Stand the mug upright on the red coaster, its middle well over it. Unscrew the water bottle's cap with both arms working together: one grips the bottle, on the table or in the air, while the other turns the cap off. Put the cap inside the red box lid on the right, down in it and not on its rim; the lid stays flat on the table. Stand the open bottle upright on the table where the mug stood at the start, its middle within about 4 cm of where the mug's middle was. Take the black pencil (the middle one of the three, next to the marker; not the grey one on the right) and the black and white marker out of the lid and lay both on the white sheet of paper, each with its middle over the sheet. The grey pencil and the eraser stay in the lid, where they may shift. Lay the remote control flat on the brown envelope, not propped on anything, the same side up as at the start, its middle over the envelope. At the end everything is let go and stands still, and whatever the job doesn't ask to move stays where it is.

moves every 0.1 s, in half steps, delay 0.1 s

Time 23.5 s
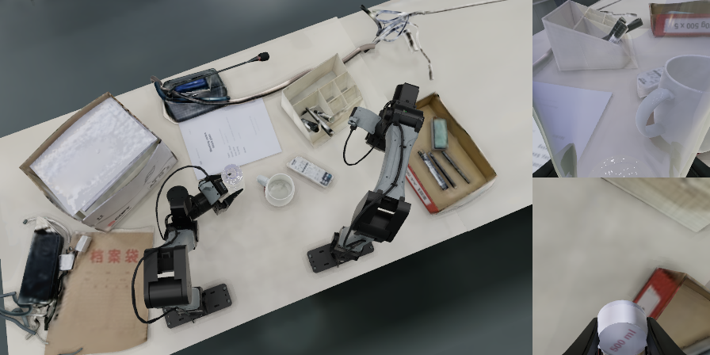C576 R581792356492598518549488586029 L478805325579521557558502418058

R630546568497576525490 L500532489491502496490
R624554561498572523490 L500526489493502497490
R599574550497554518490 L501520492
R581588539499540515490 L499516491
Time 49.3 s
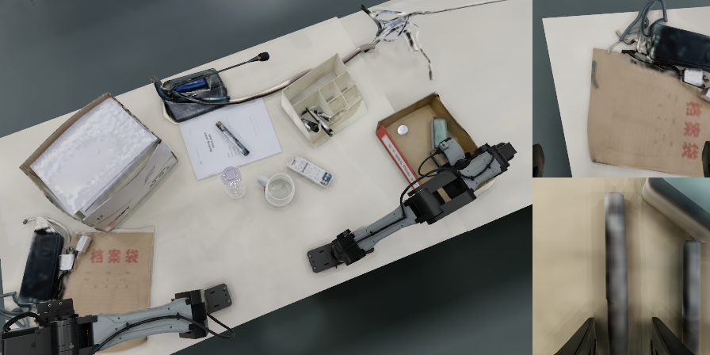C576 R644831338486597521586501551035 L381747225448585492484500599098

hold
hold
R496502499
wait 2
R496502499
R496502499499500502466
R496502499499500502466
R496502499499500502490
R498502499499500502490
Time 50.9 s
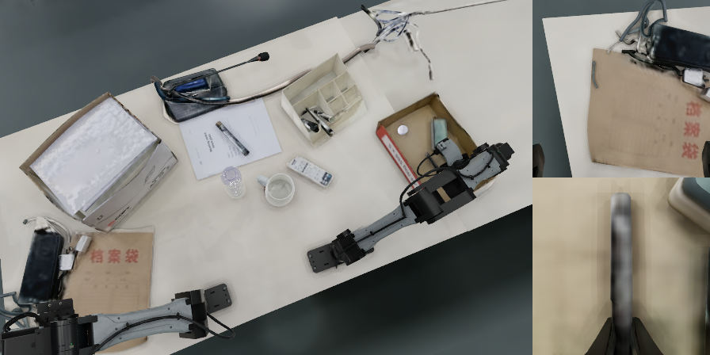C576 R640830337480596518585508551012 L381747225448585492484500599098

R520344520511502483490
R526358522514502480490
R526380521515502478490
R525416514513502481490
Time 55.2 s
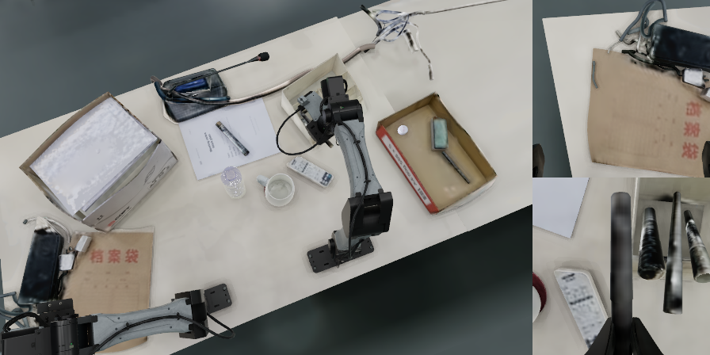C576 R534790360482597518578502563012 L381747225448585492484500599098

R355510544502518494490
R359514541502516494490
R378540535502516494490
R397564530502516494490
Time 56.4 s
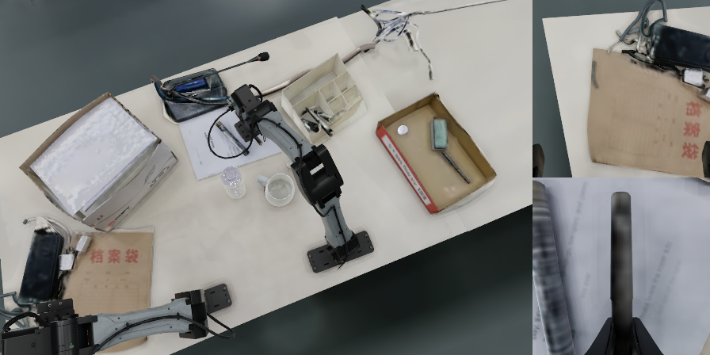C576 R487823372482596519580503559012 L381747225448585492484500599098

R508554490499504491490
R508544490499504491490
R508534490501504492490
R507530492501504492490
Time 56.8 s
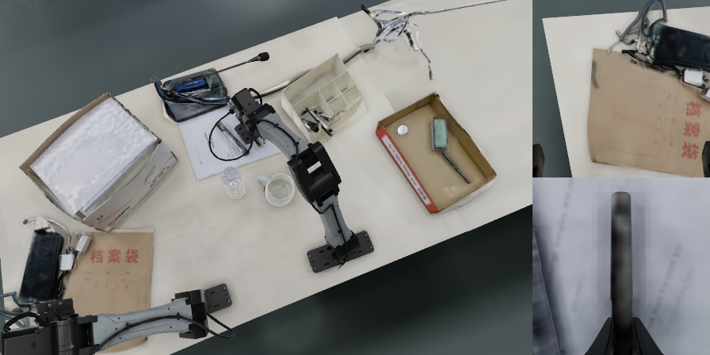C576 R487828372482597519581503559012 L381747225448585492484500599098

R508528490499504491490
R507524492499504491490
R507524492501504492490
R507524492501504492490
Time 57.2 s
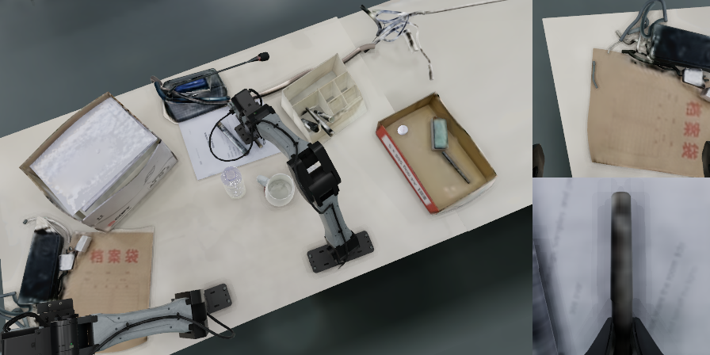C576 R487829372483597519581503559012 L381747225448585492484500599098

R507522492500502494490
R506514496
R504506500499502497525
R502504501501502498525
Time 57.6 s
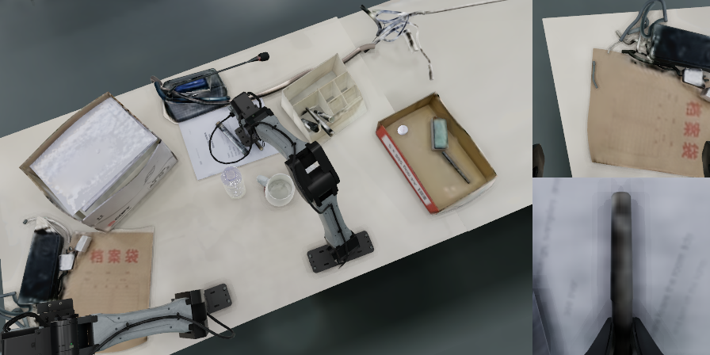C576 R487831371486597520582500558015 L381747225448585492484500599098

R502504501501500498517
R504504501
R504504501
R504504500
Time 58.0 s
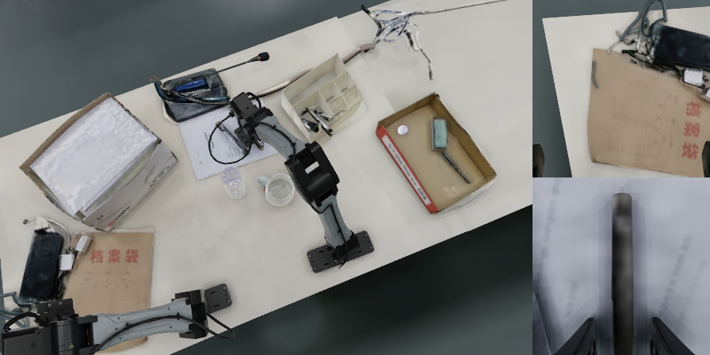C576 R487831371486597520582500558036 L381747225448585492484500599098

R504504500
R503504499
R503504499
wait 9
R503496497
R503492497
R507464494
R510438491
R520394486
R523350489504500506500
R531314492516498514500
R540292496524496522500
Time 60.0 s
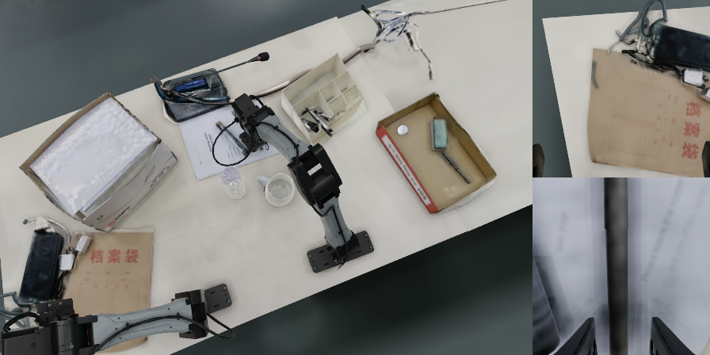C576 R494826363494599511582499558036 L381747225448585492484500599098

R568320472528490528500
R591366444527482531500
R610416422529470536500
R611438414535460543500
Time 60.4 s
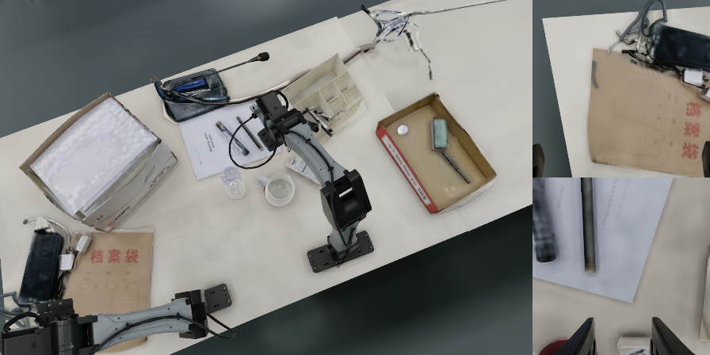C576 R509805358485596523581499559036 L381747225448585492484500599098

R610448407538450546515
R602450406542444548515
R579466414543442546520
R558478424545442545513
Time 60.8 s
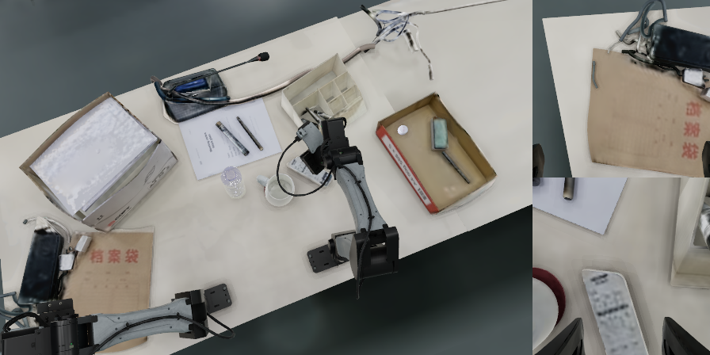C576 R535803344465588533574504567054 L381747225448585492484500599098

R528506442540448536513
R508524460536456529508
R492532480533466521500
R492536493527476514500
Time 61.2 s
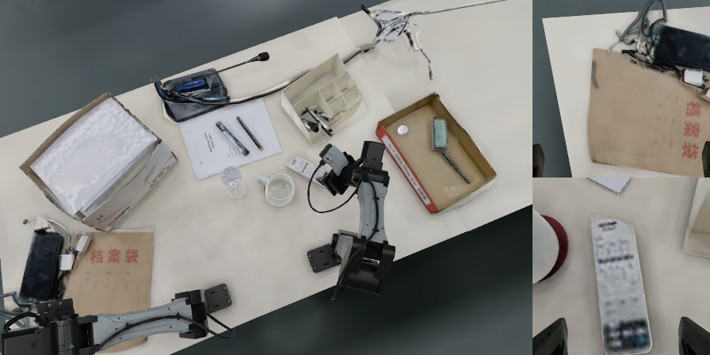C576 R545812333448578534561507579070 L381747225448585492484500599098

R490522498521482512500
R489506502515488510500
R488486508515492510500
R489476511514494509500
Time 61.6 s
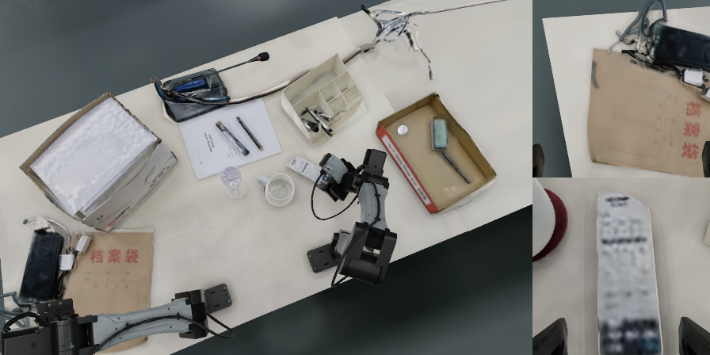C576 R545820331444576533555504583070 L381747225448585492484500599098

R489472511513496511500
R491470512513498511500
R491470512513498511500
R489470511512498509500
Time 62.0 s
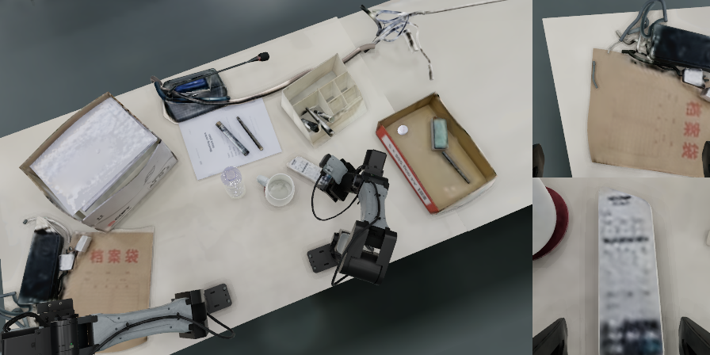C576 R545820331443575533554504584070 L381747225448585492484500599098

R489474511510498508500
R494476511509498505500
R497482507507498503500
R499488508
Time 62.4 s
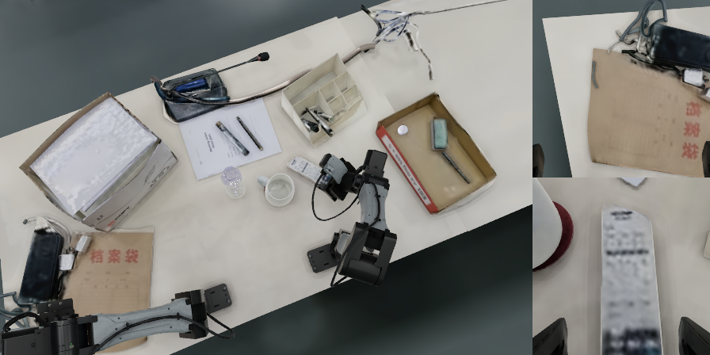C576 R544818332440572535553503584070 L381747225448585492484500599098

R502490507
R502494505
R502496505
hold
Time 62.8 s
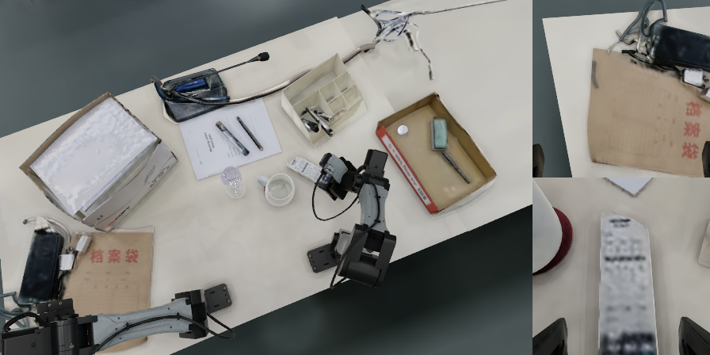C576 R543817333440571536553502585070 L381747225448585492484500599098

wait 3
R497508503
R492514505
R480530514
R469548514493500502500
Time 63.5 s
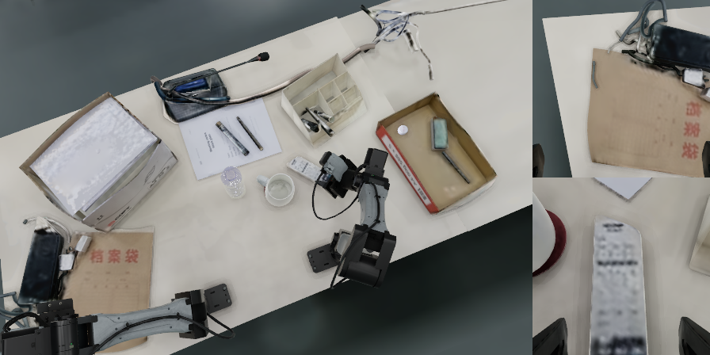C576 R543816335440570539552497585070 L381747225448585492484500599098

R466566500484502503500
R469574491480504503500
R477568487480506501500
R481566487482506502500
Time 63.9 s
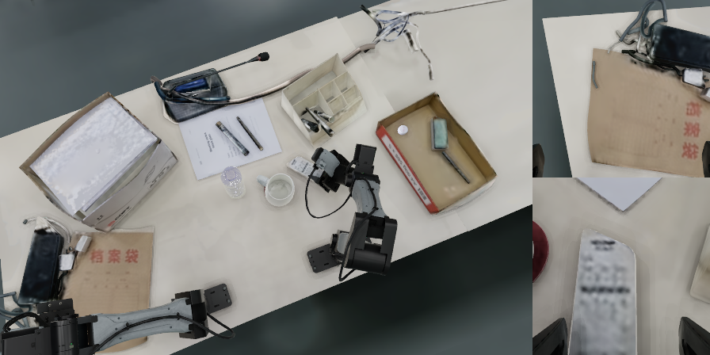C576 R538822340439569539550495586070 L381747225448585492484500599098

R487554482483506500500
R491546479483506500500
R495534479485506499500
R497530480487504500500
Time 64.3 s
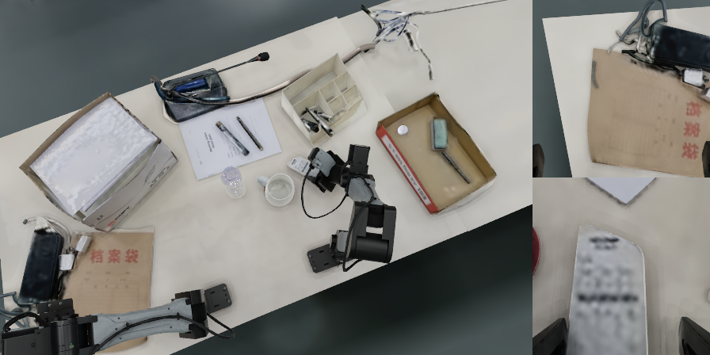C576 R536826341439569538551498586070 L381747225448585492484500599098

R498528478490504498500
R497526480490502498500
R498526478490502498500
R499524480490502498500
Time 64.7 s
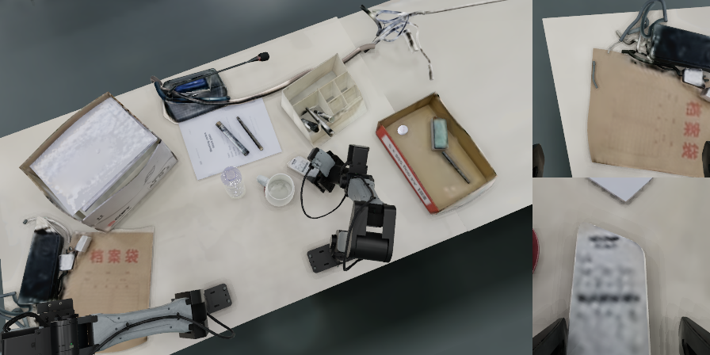C576 R536827340439570538552498585070 L381747225448585492484500599098

R500520483492502499460
R501512492494502500460
R500506496498500499481
R501506498498500499482
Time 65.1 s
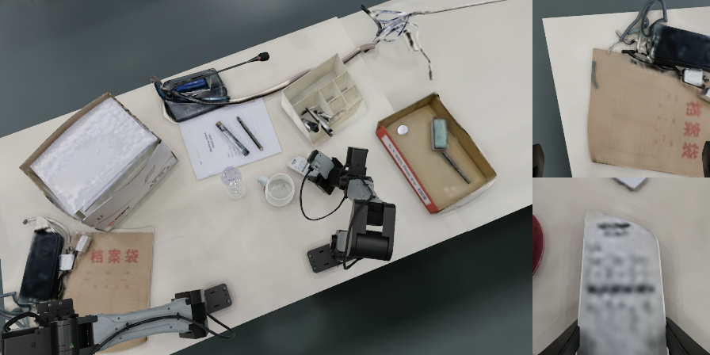C576 R536829339440571536553501585047 L381747225448585492484500599098

R501506496498500499482
R501506496498500499482
R501498496
R501492496
R504464495
R506434496
R510390508507500498490
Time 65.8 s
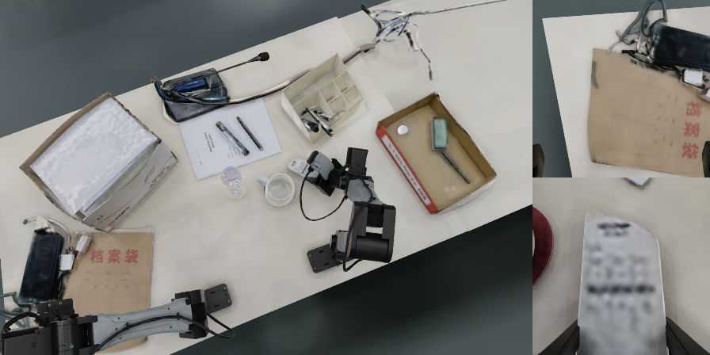C576 R536828335439573532553507585048 L381747225448585492484500599098

R510350529518500498490
R511330540526498499490
R509334538526498499490
R507378528522498500490
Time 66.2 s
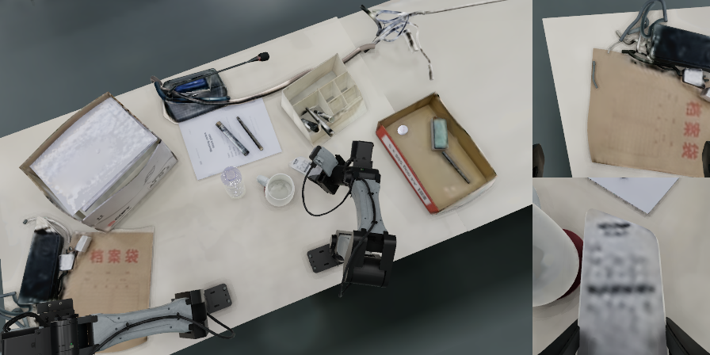C576 R536810334440575529553509584048 L381747225448585492484500599098

R504412523521498501490
R503444516516498502490
R502456511515498501490
R501458513516498502490
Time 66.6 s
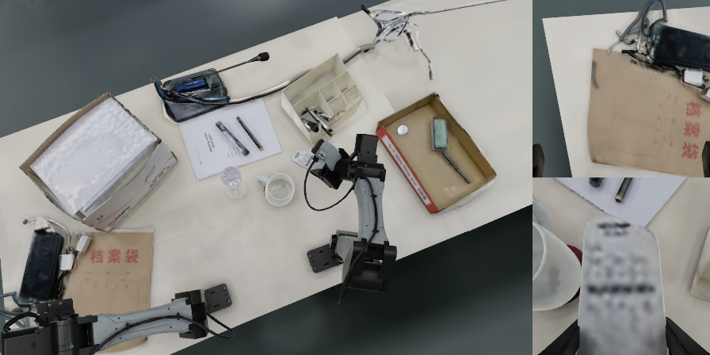C576 R537802336441574531553507584048 L381747225448585492484500599098

R501458513516498502490
R501458513516498502490
R501458513515498501490
R500466511512498502490
R498480506507498503490
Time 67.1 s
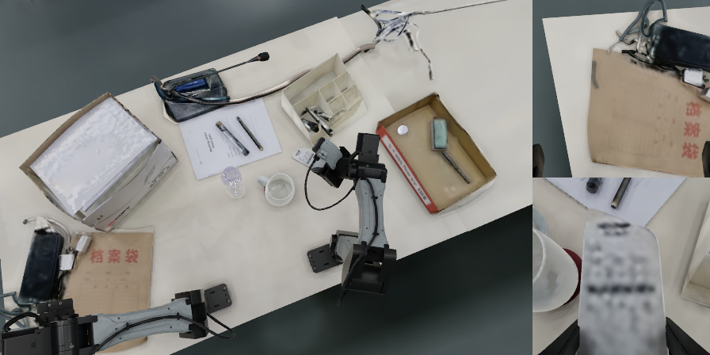C576 R537799337441573534553503585048 L381747225448585492484500599098

R497490501
R498494499
hold
hold
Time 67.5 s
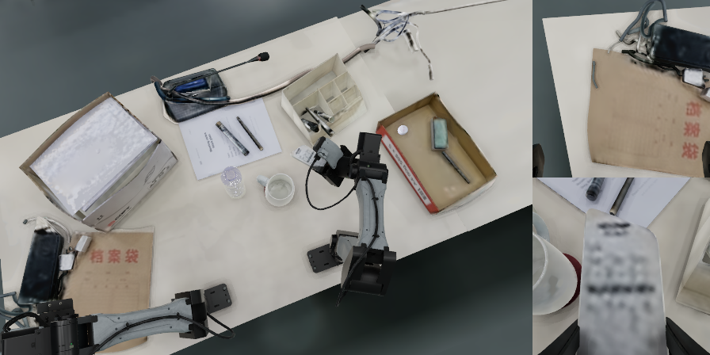C576 R537797338440572535552502585048 L381747225448585492484500599098

hold
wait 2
R491496490
R482494480500498500490
R457486454500494500490
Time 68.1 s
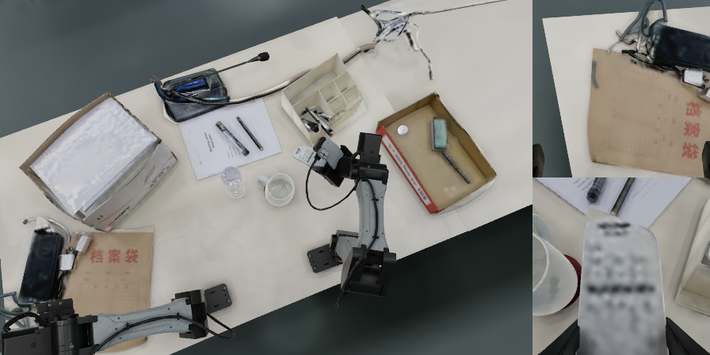C576 R537796337440571536552501585048 L381747225448585492484500599098

R436488431496492500490
R425492404492492499490
R426502389485494499490
R437516378484494496490
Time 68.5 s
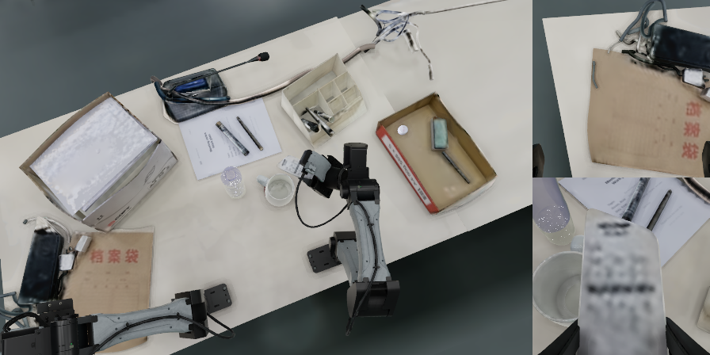C576 R525788326435568534543495590048 L381747225448585492484500599098

R449526374482498496490
R457538375481500493490
R461544383482502491490
R444556411483508487490
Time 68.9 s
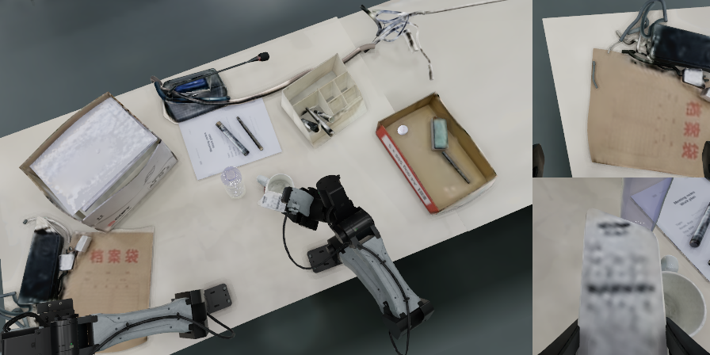C576 R512786300428566521525496597048 L381747225448585492484500599098

R424562440488514487490
R400570471492520486490
R383584488496520483490
R375588492500512483490
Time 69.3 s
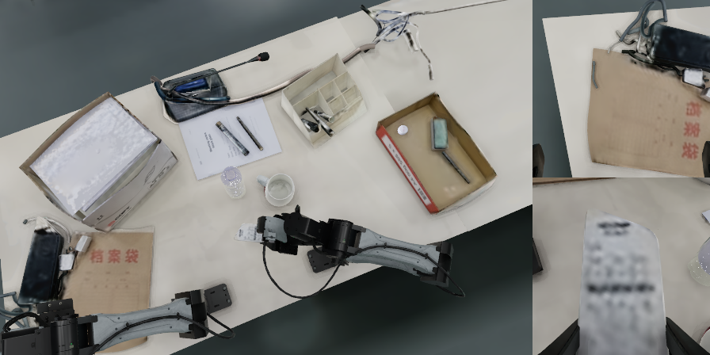C576 R494790284426566507512502599048 L381747225448585492484500599098

R373588485503502486490
R370578477504496489490
R361560472505490493490
R351544470505488498490
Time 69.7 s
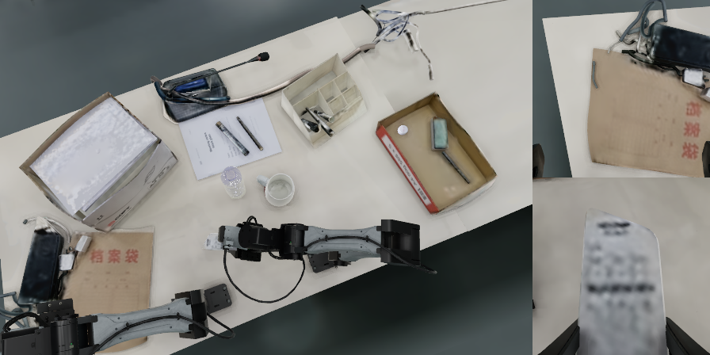C576 R471804279431572503507503600048 L381747225448585492484500599098

R349542469506488500490
R348540473506490500490
R345538476506492500490
R340534483504496501490
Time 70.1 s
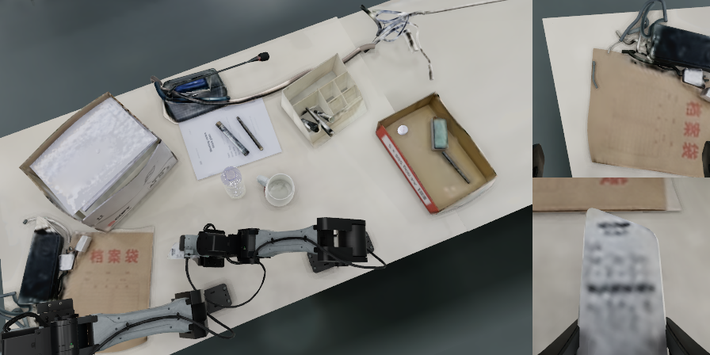C576 R444810275431573499500502600048 L381747225448585492484500599098

R337530486
R340532487
R343538486
R354546486
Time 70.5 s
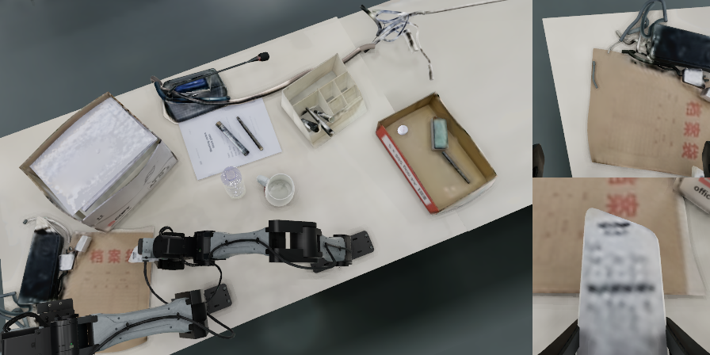C576 R415813273430572497498502600048 L381747225448585492484500599098

R364554486
R400566488505502498490
R425574489505504498490
R460576492506504496490
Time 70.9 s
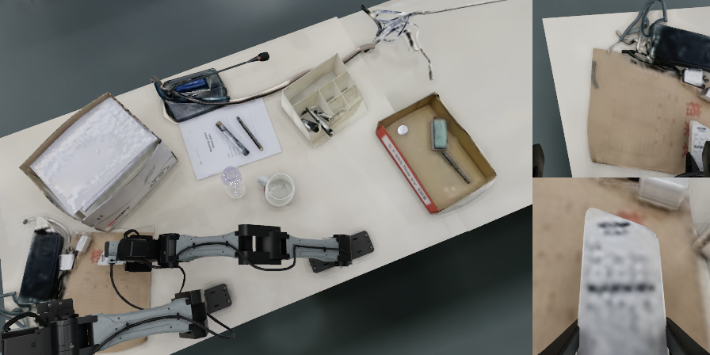C576 R393819272430571497497502600048 L381747225448585492484500599098

R479572494505504498490
R493558495505504498490
R495542496504504500490
R497534497505504498490
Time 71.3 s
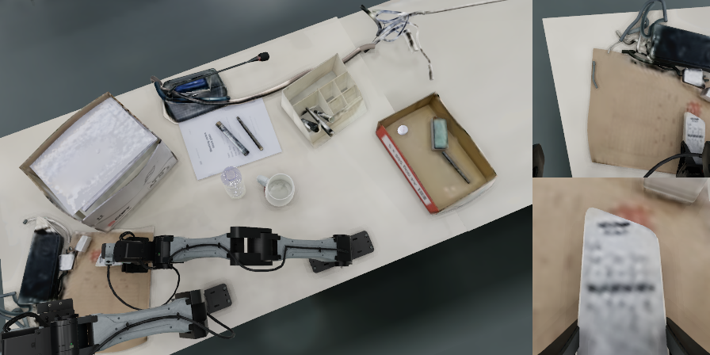C576 R390825271431572496497502600048 L381747225448585492484500599098

R497532497505504498490
R499532497505504498490
R500534496505504498490
R500534496505504498490
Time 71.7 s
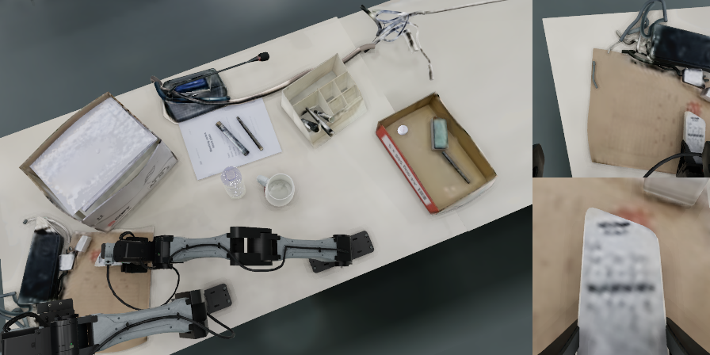C576 R390825271430571496497502600048 L381747225448585492484500599098

R501532496503504497490
R503520499503504497530
R501512503503504499530
R501512503501502498520
